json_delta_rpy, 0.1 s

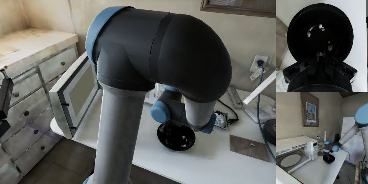R 476 63 31, 0 0 -100, -94 34 0, 16. Camera -129 -6 728, 75 28 -60, 35 -94 1

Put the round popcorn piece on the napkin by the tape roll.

{"arm": {"position": {"x": 1.3, "y": -10.0, "z": 12.4}}}
